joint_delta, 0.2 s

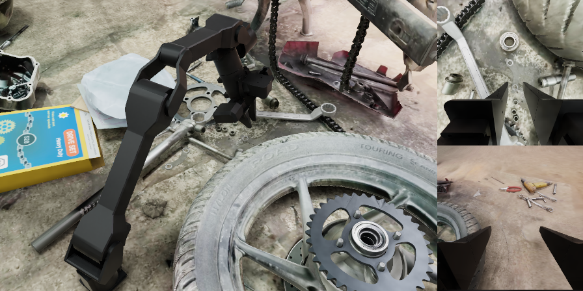R joints 0 70 74 -45 -1 0, 351 -396 274, 75 2 -66, 1 -100 -2, 86. L joints 9 139 127 -77 24 86, 481 406 65, 8 -39 -92, -98 -21 0, 25. Camera -117 22 695, 54 44 -71, 63 -78 -1

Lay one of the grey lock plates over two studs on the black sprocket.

L498538499506500612501
